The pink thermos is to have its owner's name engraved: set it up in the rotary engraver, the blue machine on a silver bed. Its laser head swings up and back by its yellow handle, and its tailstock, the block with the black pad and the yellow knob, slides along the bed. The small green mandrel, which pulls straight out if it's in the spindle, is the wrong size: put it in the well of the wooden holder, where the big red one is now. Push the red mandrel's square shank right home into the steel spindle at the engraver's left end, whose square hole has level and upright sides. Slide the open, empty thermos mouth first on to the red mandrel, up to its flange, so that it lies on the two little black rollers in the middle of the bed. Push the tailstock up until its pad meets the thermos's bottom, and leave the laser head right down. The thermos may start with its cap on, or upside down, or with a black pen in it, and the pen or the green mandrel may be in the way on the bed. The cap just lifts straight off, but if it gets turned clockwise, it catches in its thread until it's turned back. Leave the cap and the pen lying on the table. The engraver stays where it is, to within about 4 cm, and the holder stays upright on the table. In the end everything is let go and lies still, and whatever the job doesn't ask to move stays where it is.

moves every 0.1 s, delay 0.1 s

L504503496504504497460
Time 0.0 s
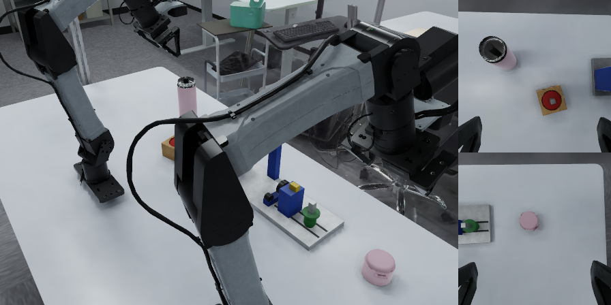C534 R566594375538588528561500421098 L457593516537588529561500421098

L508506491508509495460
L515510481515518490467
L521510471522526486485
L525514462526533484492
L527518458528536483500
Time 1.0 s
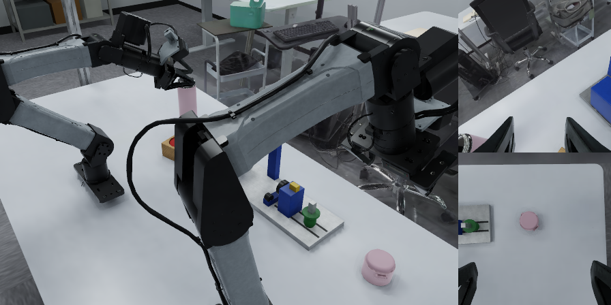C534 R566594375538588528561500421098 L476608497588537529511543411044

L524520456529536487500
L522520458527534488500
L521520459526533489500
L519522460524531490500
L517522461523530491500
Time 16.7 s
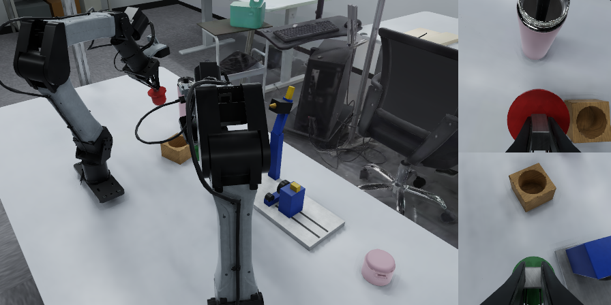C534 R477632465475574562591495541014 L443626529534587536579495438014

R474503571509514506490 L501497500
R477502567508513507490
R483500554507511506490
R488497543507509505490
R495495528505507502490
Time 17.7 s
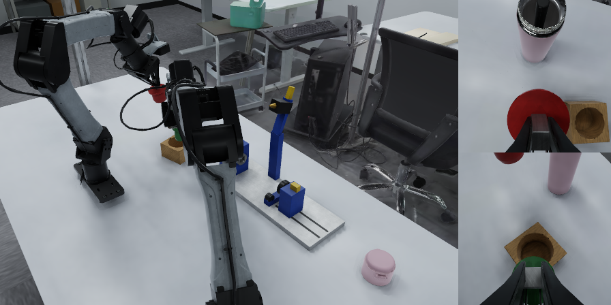C534 R464636493478565573596502527014 L443625529535586537578495438014

R502497507502502499490
R501499505
R500499503
hold
hold
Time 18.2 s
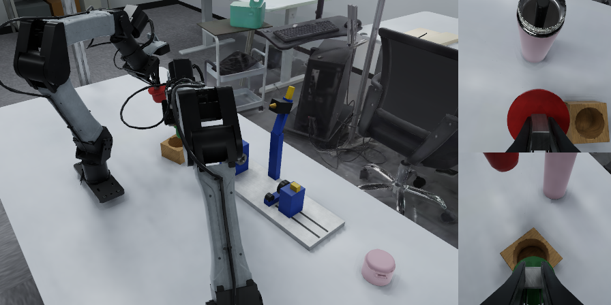C534 R464635495480564574597501525014 L443625529535586537578495438014

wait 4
R498503506
R495506511
R492515517
R490522519
R493530514
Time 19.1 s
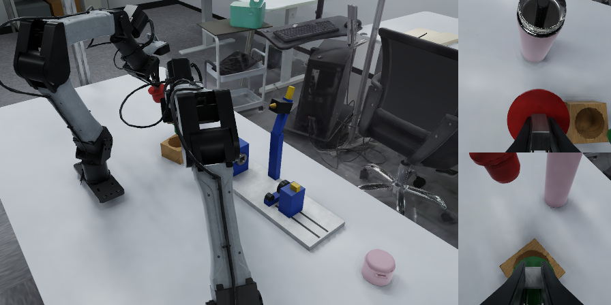C534 R461637502480562576597501526014 L443625529535586537578495438014

R496534509
R499532504
R500527502
R501523499
R502528495497501500490
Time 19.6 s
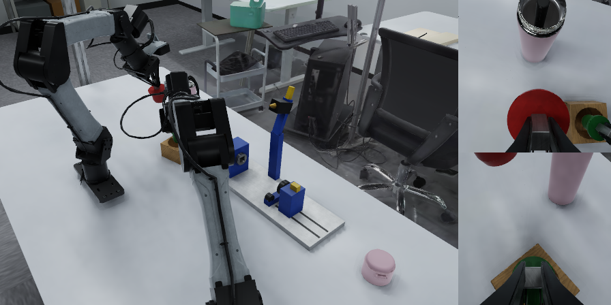C534 R460646506479560577597501526014 L443625529535586537578495438014

R503533492495501499490
R503534490494501499490
R503527491494501499490
R503521491495501499490
R502518492495500499490
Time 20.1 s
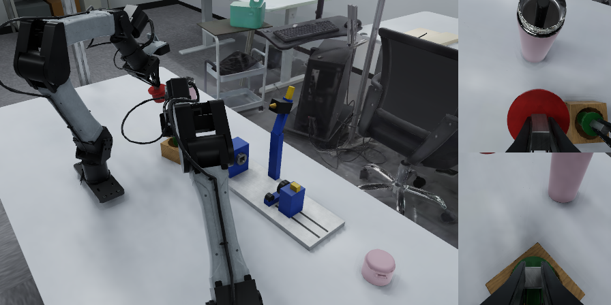C534 R460650506479560577597501525014 L443625529535586537578495438014

R502518492495500499490
R502517492495500499490
R502517492496500499490
R502516492496500499490
R501511495497500499490
R500502499
hold
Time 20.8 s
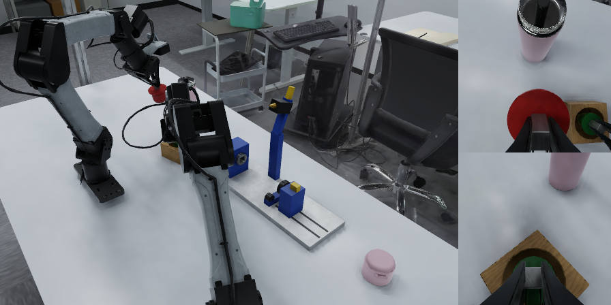C534 R460654504480563575597501525014 L443625529535586537578495438014

hold
R500500500500500500527
R500500500500500500527
R501500500500500500519
hold
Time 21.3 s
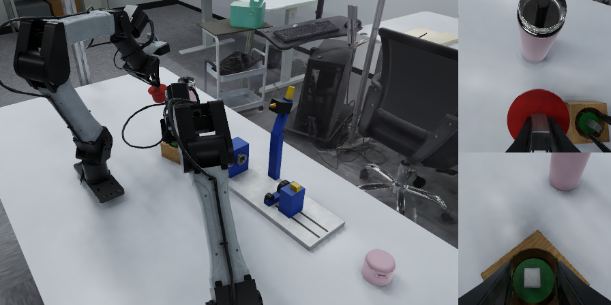C534 R460654504480563575597501525039 L443625529535586537578495438014

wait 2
R501493497
R502486494
R504473488
R506455484
R513437476507499499500 L505499492497501498490
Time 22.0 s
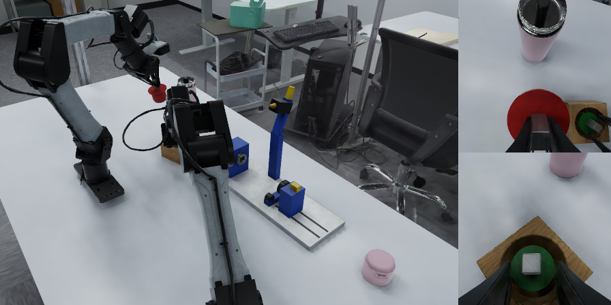C534 R461657501481568571597501525039 L443625529535586537578495438014

R520427471512498499500 L511499485495502496490
R532438460514496497500 L522496471491504492490
R541454452514494494500 L533493459488507488490
R551470445513494491500 L541490447484508484490
R554477442514493490500 L546489440481508481490
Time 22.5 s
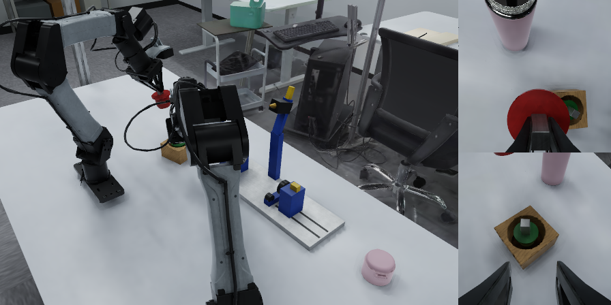C534 R470642484481560577596495527039 L449625519540588526576485436014

R551477440514491490500 L549490435477508480490
R548477440514490489500 L548492431475508480490
R547476440515489489500 L546496428472508482490
R545477440516488489500 L545499427471508483490
R543479440515488489500 L543499427470507484490
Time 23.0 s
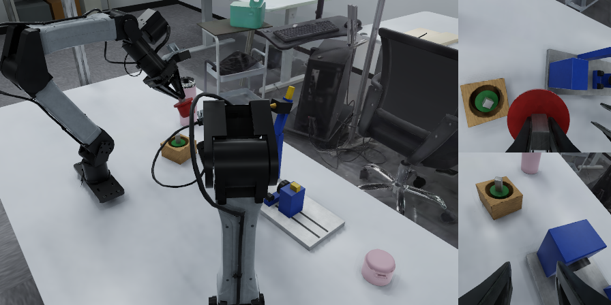C534 R493638458483550585593480530039 L468620496561579499559453434014

R540480440515487489500 L540500426469507485490
R530479451514487490500 L537500426468507487490
R520477461514487490500 L535501426467508489490
R504475481512488492500 L530503431469508492490
R494476494509490494500 L525506437470507495490
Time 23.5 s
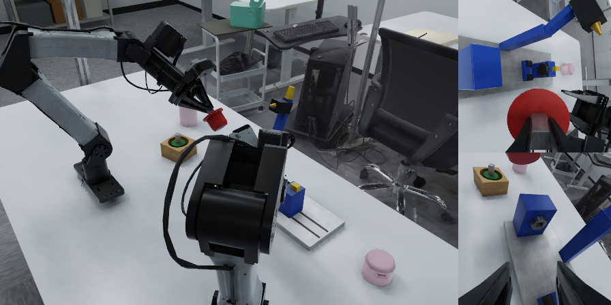C534 R510633437481539590587465534039 L490615467579551467530420447014

R489479505506492496500 L517510451475506500490
R489478511505495497500 L510515462480505503490
R491477511506496497500 L503515476486503505490
R495480509505497498500 L498514485491502505490
R500485506504499498500 L496513491495502504490
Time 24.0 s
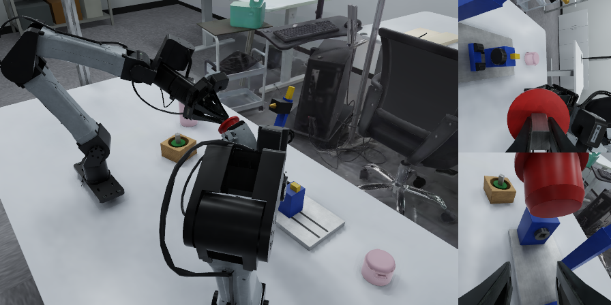C534 R506630438477538590585463538039 L497615454580539455524410464014

R501485506504499498500 L496512493497503503490
R501485505504499498500 L496512493498503502490
R500485505504499498500 L496512493499503502490
R500488504504499498500 L497510494499503502490
R500492502503499498500 L498506496
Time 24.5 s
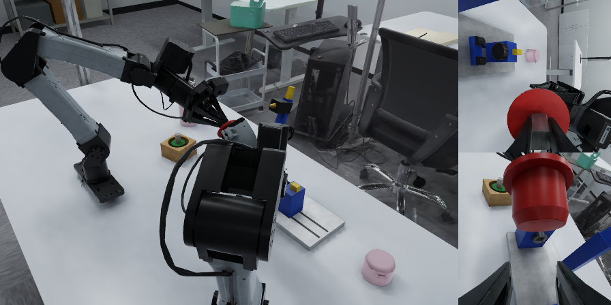C534 R507628439477536590584461537039 L496617453579540453526410466014

R499494501 L499503498
R499495501
R499496500
R500496500
R500497500
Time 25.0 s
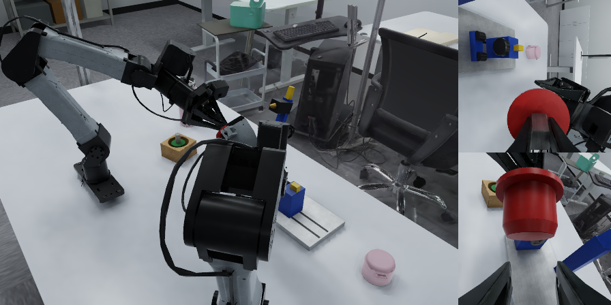C534 R507628440477536590584460537039 L496618452578540452526409466014

R500497500
R500497500
R500497500
hold
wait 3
R495497504499500500535
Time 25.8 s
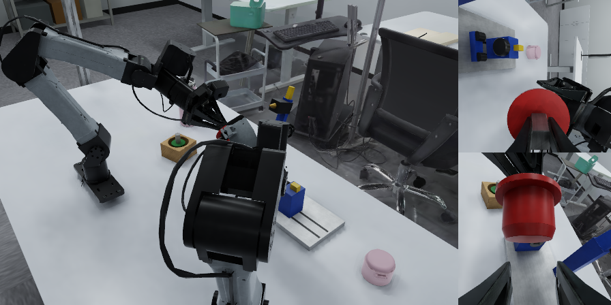C534 R507627440477535591584460537040 L496618452578540452525409466014

R491494508499500500535
R485491515498500500516
R484493520497502500500
R488498519496503501500
R494505516495505501500
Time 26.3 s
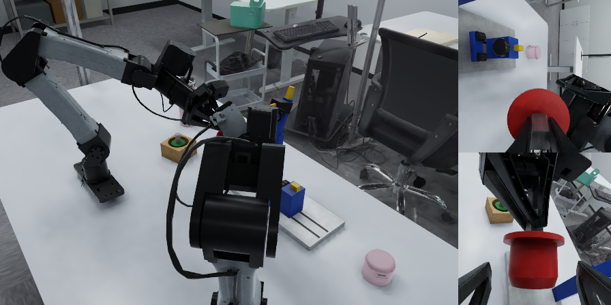C534 R499619446472531591581456540074 L496618452578540452525409466014

R501511509494505502500
R503513505494505502500
R504514502494504502500
R503514502495504502500
R503513502495503502500
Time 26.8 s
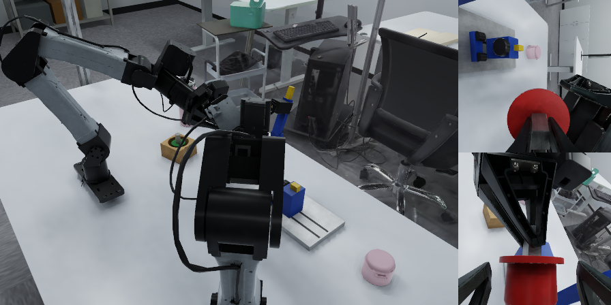C534 R499618447474532591581457539074 L496618452578540452525409466014

R503514502495503502500
R502511501496502501500
R501506500498502501500
R500503500
R500502500
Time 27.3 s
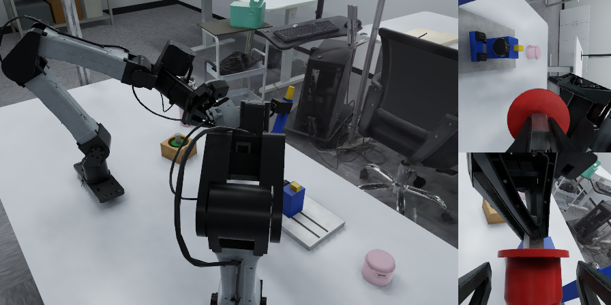C534 R499621448476535590583459538074 L496618452578540452525409466014

R500502499
hold
hold
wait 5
R500502499499500500460
R500502499499500500460
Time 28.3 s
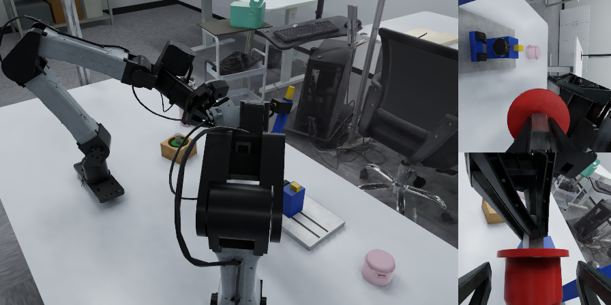C534 R499621448476535590583459538053 L496618452578540452525409466014

R500501499500500500460
R500501499500500500460
R500502499499500500460
R500502499499500500460
hold
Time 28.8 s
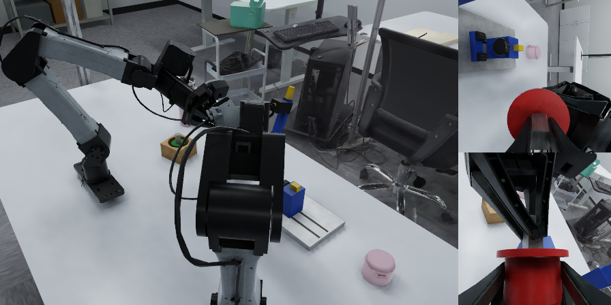C534 R499621448476535590583459538044 L496618452578540452525409466014

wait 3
L500499500500500500532
L500499500500500500532
L500500500500500500523
R500497501
R500497501
R500497501
R504500496 L496497505
R508503491 L492494511
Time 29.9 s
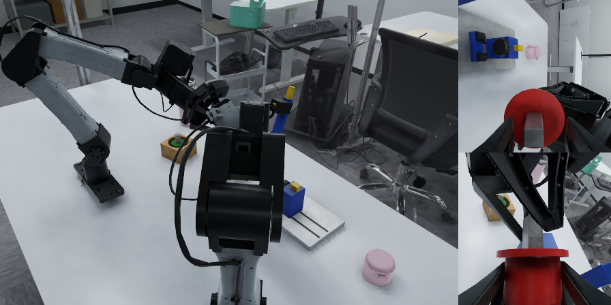C534 R499622447476537590583460538044 L496618452578540452525409466045

R516512487499499498490 L485490523502499500500
R523513487499498496490 L480482534505499499500
R530520496496497491490 L478476547512499497500
R531529503492495488490 L479472555518500494500
R532538515488493485490 L479476563526500494500
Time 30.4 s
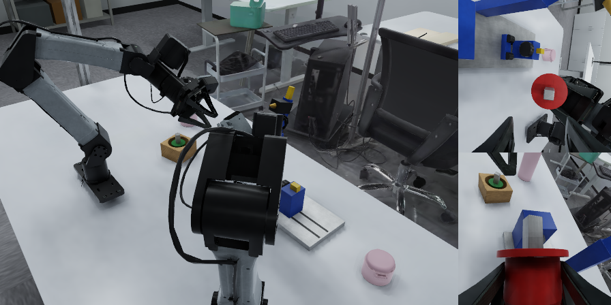C534 R508634443480547586582461541044 L486619467575551459539415465045

R534533527488492483490 L480482568532501495500
R531521533493492483490 L480489572536501497500
R527517531495493484490 L479493575538501499500
R520516526497495487490 L477495577539500502500
R516516524498497489490 L476496579539499504500
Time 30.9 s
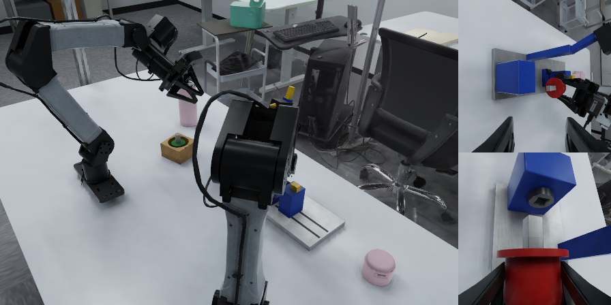C534 R516649451482565574573458555044 L478617493576562480542430442045

R509511522500499493490 L474497579538497506500
R503506522502499495490 L473498579537496507500
R499499520503499496490 L472497581537496508500
R497494519504499497490 L471496581536495508500
R499491516504499498490 L472496575533495509500
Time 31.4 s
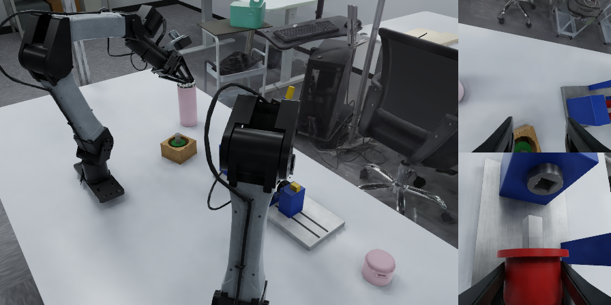C534 R518657455486569571569456557044 L467619528571568519551469420045

R502490514504499499490 L473496568529495509500
R503491512504499499490 L477496554523496508500
R502491511503499499490 L480495543518496506500
R502491511503499499490 L487493527512497504500
R502491511503499499490 L491494515506498502500
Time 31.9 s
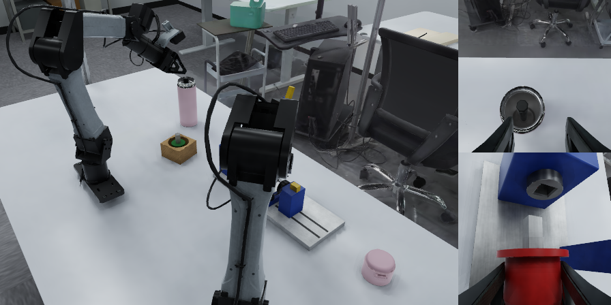C534 R518656457486569572569455557044 L461619547565564542556497418045

R502493508 L494495509503498501500
R500497504 L494495508502498501500
L494495508
L495495508
L496494507
